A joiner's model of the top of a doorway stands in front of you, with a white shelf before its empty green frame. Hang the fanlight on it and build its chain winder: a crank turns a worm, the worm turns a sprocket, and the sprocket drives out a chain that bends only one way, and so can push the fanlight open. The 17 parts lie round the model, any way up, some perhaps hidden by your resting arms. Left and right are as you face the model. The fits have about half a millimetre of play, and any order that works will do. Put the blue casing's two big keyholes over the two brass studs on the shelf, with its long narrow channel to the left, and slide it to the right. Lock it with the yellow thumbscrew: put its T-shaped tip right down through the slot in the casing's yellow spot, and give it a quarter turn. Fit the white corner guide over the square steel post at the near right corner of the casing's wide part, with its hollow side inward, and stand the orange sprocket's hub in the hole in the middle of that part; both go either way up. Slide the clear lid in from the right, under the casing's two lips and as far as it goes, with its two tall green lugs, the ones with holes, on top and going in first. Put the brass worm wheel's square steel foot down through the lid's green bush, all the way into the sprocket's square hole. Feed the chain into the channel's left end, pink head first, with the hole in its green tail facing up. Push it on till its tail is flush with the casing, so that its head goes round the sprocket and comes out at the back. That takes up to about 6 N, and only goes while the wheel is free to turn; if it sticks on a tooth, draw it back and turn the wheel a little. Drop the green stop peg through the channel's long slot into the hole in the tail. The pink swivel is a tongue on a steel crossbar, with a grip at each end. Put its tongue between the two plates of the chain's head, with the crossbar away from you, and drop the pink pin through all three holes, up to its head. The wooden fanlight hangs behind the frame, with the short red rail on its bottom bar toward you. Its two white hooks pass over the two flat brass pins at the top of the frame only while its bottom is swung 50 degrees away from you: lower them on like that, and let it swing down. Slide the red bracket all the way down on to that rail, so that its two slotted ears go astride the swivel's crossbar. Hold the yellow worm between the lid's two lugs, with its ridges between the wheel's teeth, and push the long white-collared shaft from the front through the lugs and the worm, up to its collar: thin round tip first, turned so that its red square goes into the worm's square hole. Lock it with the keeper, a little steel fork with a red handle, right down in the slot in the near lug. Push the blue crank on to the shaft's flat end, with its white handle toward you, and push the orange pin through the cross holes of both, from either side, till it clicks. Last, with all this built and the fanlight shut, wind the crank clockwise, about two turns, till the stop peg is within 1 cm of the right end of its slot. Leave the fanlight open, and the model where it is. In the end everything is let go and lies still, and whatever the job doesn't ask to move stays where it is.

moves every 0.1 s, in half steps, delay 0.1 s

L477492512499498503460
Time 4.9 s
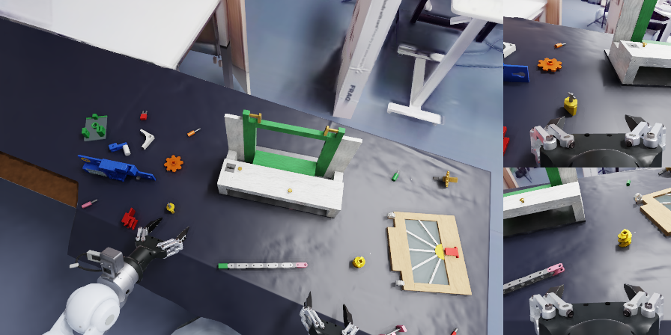C564 R549718270516565574593515467090e535662123 L449720320539550577592481465090e380671181

L453486524497498505460
L440476535500498506460e460488530
L439474537500498506461e450484534
L437476534499498509473
L453484524500496506487
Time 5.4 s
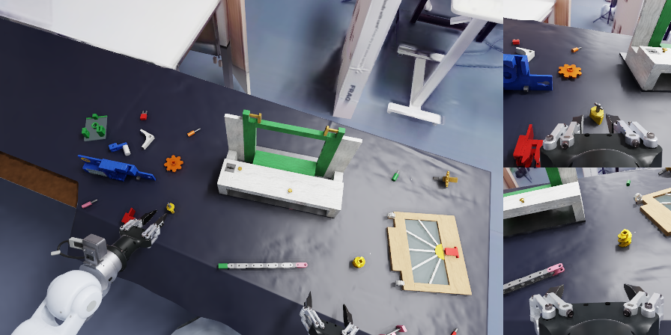C564 R549718270516565574593515467090e535662123 L437717326536553577593484467029e373669186

L455482528499496504500e459478529
L445484531497498505500e444468540
L434484535499498511500
L452492520498498507500
L453492524497498505500e455464530
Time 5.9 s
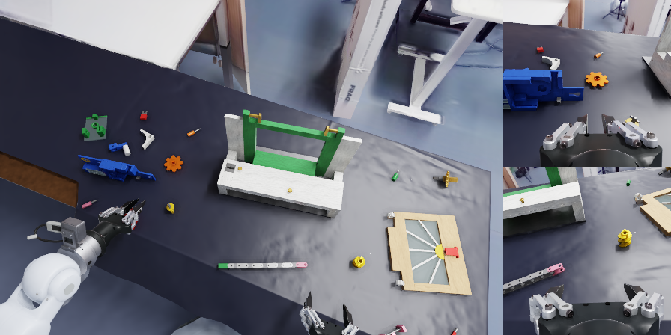C564 R549718270516565574593515467090e535662123 L424713333531556577595489470022e364664193

L443494530497498505500e444452540
L431494534499496509500
L451498523497496505500
L453498524497498505500e460456532
L443498532498498507500e451442542
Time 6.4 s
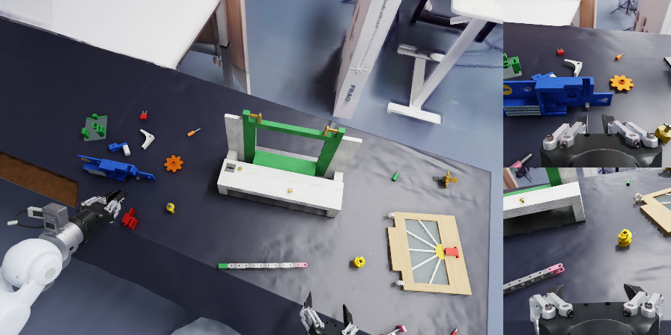C564 R549718270516565574593515467090e535662123 L411711340527558576596492472022e356657200

L432502531497498509500
L448504522497496505500
L458502518497498505500e475460525
L466502518e470450531
L463502517499498504500
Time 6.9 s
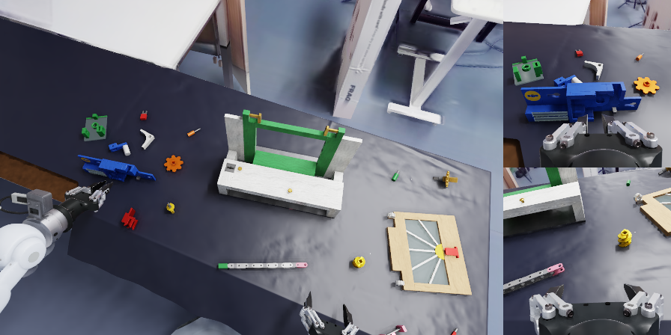C564 R549718270516565574593515467090e535662123 L399711347523561576596496474022e348647207

L470504510497496505500
L478502510e484468520
L488498508e482462521
L486504503
L487502504
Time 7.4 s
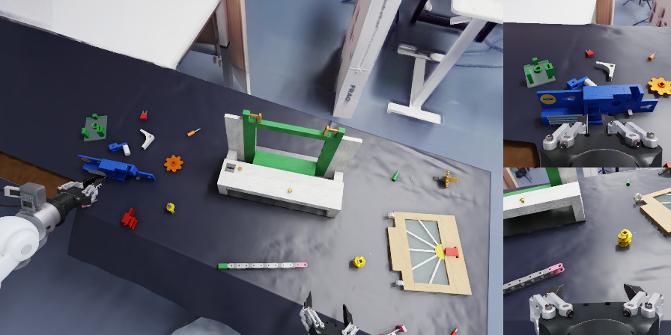C564 R549718270516565574593515467090e535662123 L394711349520562576597498475022e344640212

L485500507
L487500506499500503500e489474516
L485502507e487470519
L491502503
L496502499
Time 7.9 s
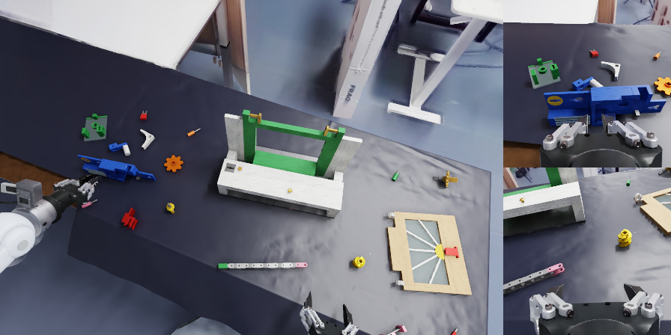C564 R549718270516565574593515467090e535662123 L391711351520563575597499475022e342636215

hold
hold
L504514513500498500500
L508524525500496500500
L510528524
L506516513
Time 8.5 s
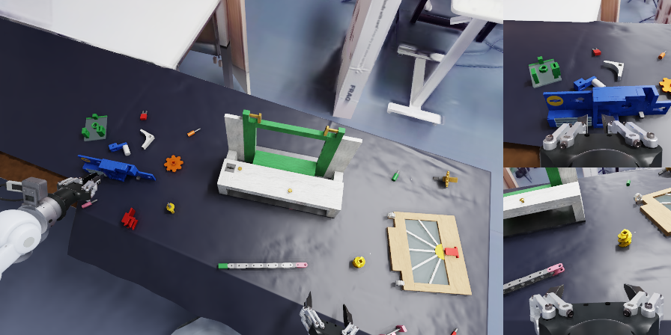C564 R549718270516565574593515467090e535662123 L391714354518563576597500477022e342636219

L504514511
L503514516500498500500e497492528
L503514514e497492528
L503510508
L501510508
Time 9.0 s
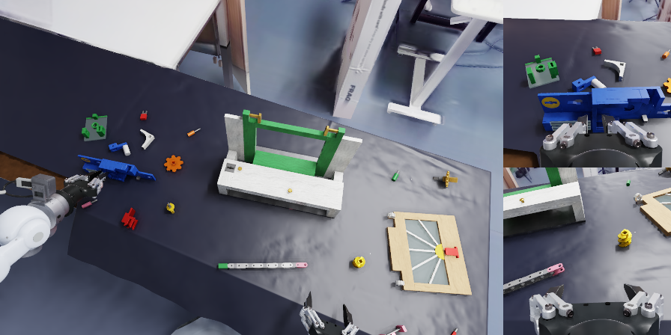C564 R549718270516565574593515467090e535662123 L392717357518563576597500478022e341635225

L502508512
L502510512
L502510512
L500506506
hold
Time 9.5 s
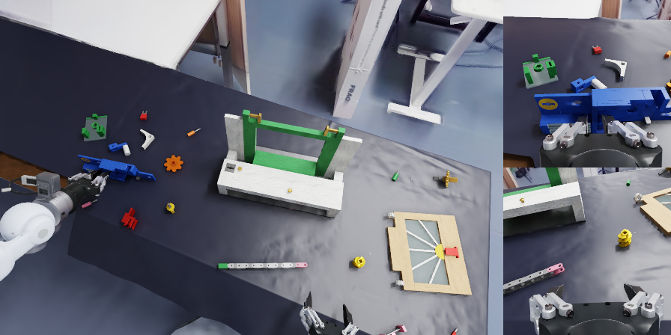C564 R549718270516565574593515467090e535662123 L393719360518563576597500478022e341635229

L500502500500500500479
L500502500500500500479
L500500500500500500489
hold
hold
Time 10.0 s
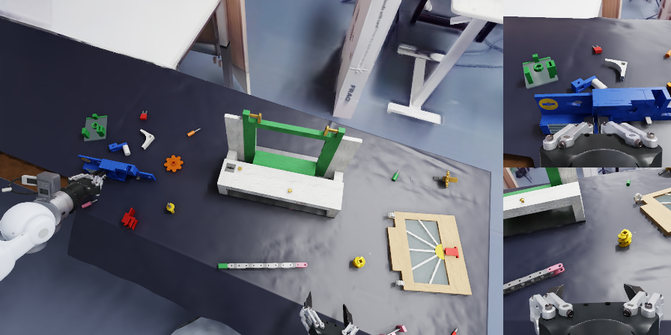C564 R549718270516565574593515467090e537663125 L393719360518563576597500478006e341635229

L500500500500500500496
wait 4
R505488545501488491500 L500484500
R507476590502476480500 L500468500
R504456617506460468500e654554600 L522448501499500496496
R493448616508450461500e689516611 L542440499496502495496
R486446597507446458500 L590444497492504490495
R479448581507446460500 L625454494487506485496
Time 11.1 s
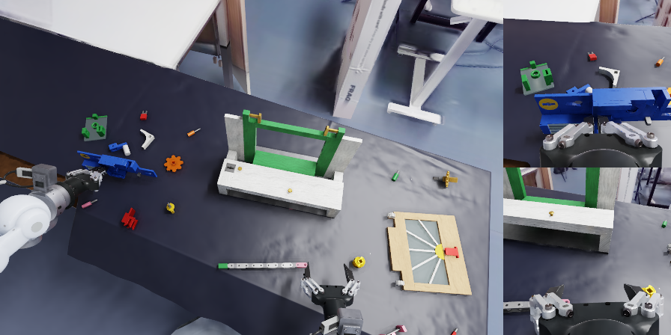C564 R548709293506560580600492498090e565670144 L398711359519566573598496478006e341633230

R474448560507446460500 L647456493486510484496e498444596
R470450544505446458500e629410588 L641458493487510485496e504408617
R465448533505446458500e613402584 L637462488485510486496
R463448529507448458500 L634464484485508486496
R459448522507448460500 L625466477485510488496
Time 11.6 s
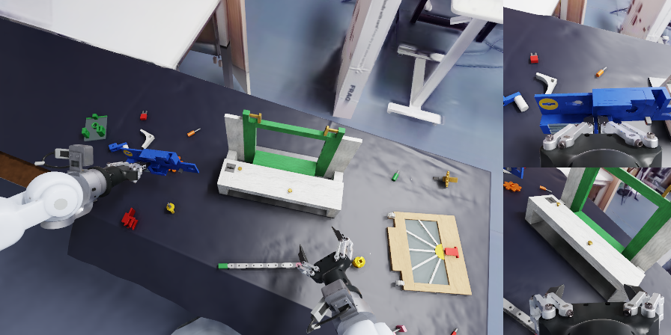C564 R539696305487557581578456543090e597654166 L434700356534571561594476475006e344613256

R458446518506446460500e543444559 L623472465484510491496
R460446512506448460500 L624470456483508487496e557442569
R459446510507448460500 L628464453484510484496
R454446503507448460500 L623466446484508484496
R454444501508448461500 L621464440484508484496
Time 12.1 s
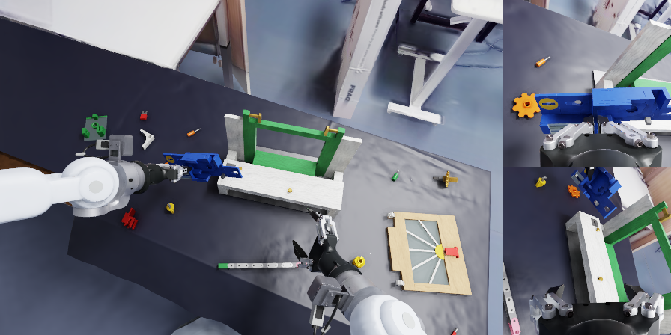C564 R528684307470561573528432568090e606643182 L465692346546575547589461475006e359589279

R449442494508448461500 L620464430484508484496
R449444492507448460500 L616464425484508484496
R458450508507454466500 L614464419484510484496e536508538
R473458526506464473500 L615464421484508484496e535520541
R488472527504476482500 L599468431487506485496
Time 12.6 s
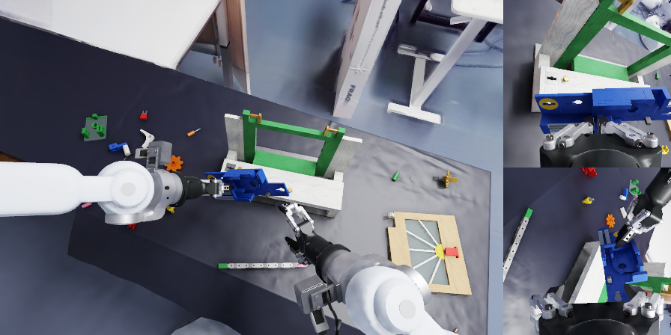C564 R516672306461570560472429564090e607642199 L495684328559574532581446477006e371585289

R490478520504482488500 L583472440489506487496
R497490509500492494500 L559480457492504490496
R499496504 L543486471496504493496e506538519
L522492484e496540512
L509496495
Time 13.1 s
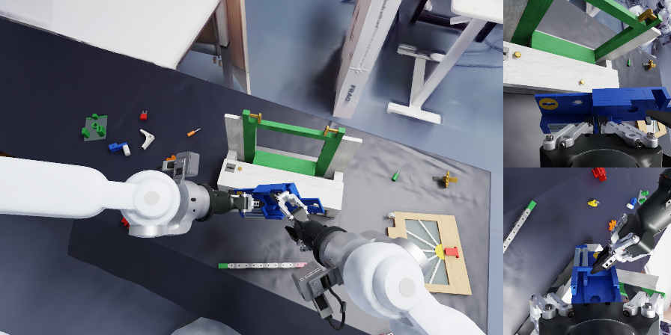C564 R515668309461572558460430559090e606642209 L511679316566571524575438479006e377588296

L502496499
L502498499
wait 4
R494514513501500497500
R489524523
R484526522
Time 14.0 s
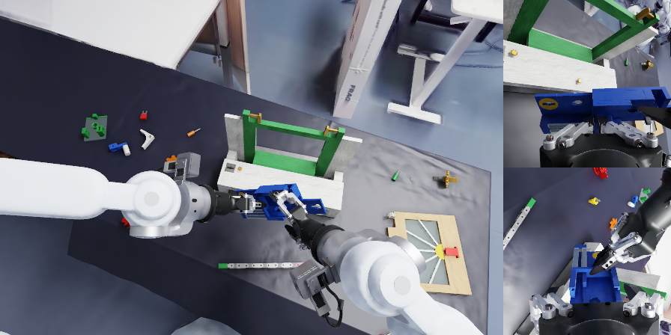C564 R514670311462572558459430559090e606643210 L511678316566571524575437479006e377590296

R494514515
R495514510
R491514511
R489516510
R494510506e502494506
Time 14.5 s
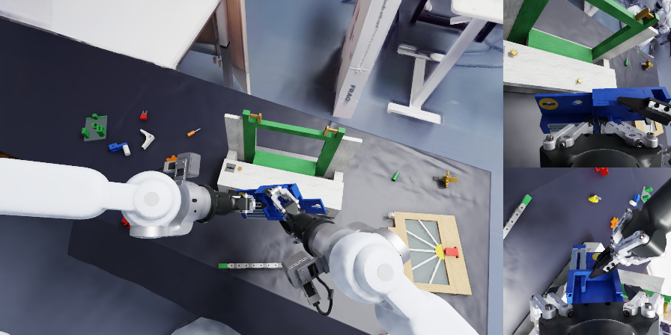C564 R512674315462572558459431559090e604645214 L511678316566571524575437479006e377590296

R496510506e501492504
R496508508
R495510510
R493508511
R496506506
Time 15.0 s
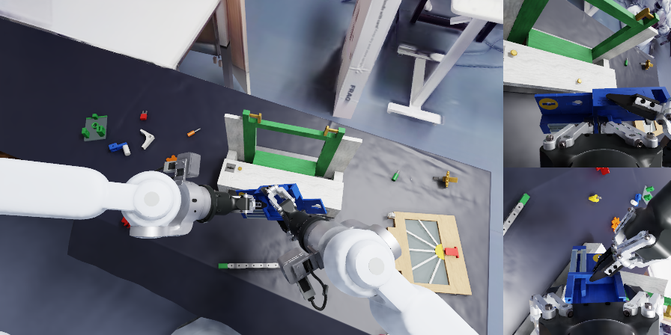C564 R511677316461572558459431559090e604645215 L511678316566571524575437479006e377590296

hold
R500500500500500500477
R500500500500500500477
R500500500500500500485
R500500500500500500489
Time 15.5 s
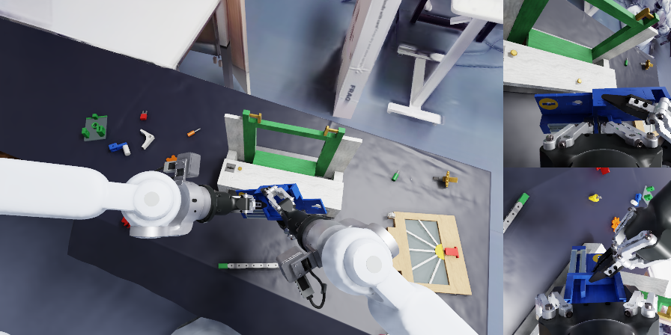C564 R510677317461572558459431559080e604645216 L511678316566571524575437479006e377590296

R500500500500500500488
R500500500500500500488
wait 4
L500500500500500500514
L500500500500500500512
L500500500500500500509
Le488536502
L484486495e466542488
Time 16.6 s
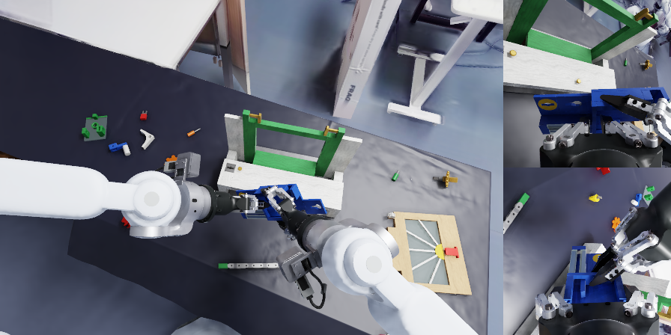C564 R510678317461572558459431560080e603645216 L512678316567571524575437479016e376591296

L471470489
L461462490503502501500
L458462493507506502500
R497506509494502508490 L451486510524520502500e438536449
R494512519486506515490 L444510529540534506500e437548443
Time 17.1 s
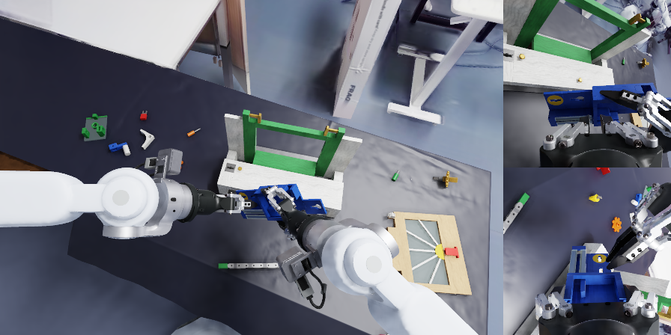C564 R510678317461572557460431560080e603646217 L503671315568570524574439472016e365596288

R493518534476510523490 L439528531542536507500
R489522544470512529490 L438530536542536507500
R494526551468514532490 L434534537542534507500
R495528548467516532490 L434532541542534507500
R493528547467516532490 L432534538540534507500
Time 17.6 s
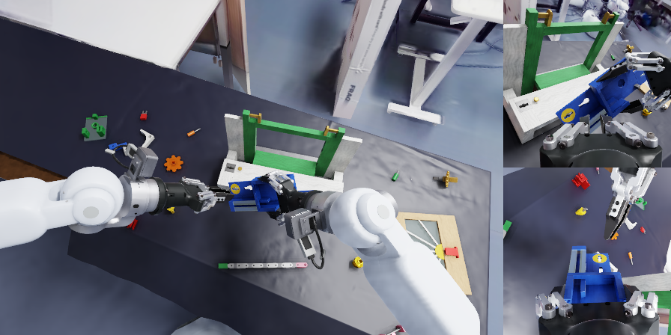C564 R506683325447573543482441579080e598651225 L490675322575562526556463425016e352606273

R493526547467514532490 L432534544542534507500
R493528547467514532490e474510541 L439530539538528506500
R493528549467514532490e473508539 L447526537531520504500
R495528548468514530490 L463518527522514503500
R493528547468514530490 L470516523514508504500
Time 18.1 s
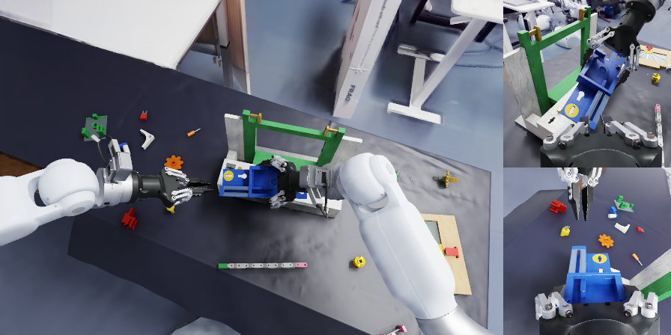C564 R502689336430566528506466594080e590656235 L477681328580556522531494405016e346610263

R493526547466514530490 L482510516508504504500
R493528547465514533490 L487506513
R496528539473514526490 L492504509
R498528532479512520490e479498526 L494504508
R499524515487506513490e495490516 L494502508
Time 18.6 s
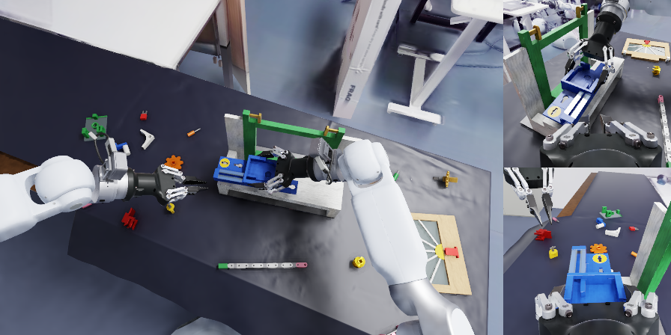C564 R499695347417553521522496598080e580660244 L475683330580556521527498404016e346610262

R504524507 L494502508
R503514501 L494502508
R501508502 L496502506
R498504501
Re505492503
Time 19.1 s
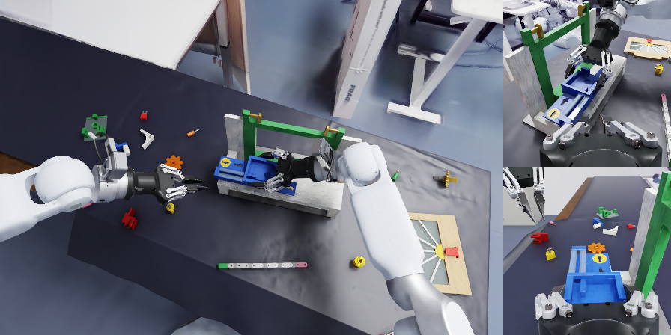C564 R499699348416551520524500597080e579659246 L474683331579557522528499404016e345611262

Re505492503
hold
hold
hold
hold
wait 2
